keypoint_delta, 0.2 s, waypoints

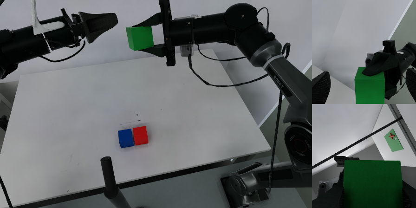R -40 289 407, -96 23 16, 14 88 -46, 48. L -112 243 403, 87 2 50, 45 -46 -76, 93. Camera 700, 0 81 59, 100 1 0

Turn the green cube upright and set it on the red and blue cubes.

R502511492514574485509495531 L487504493503501495500507501
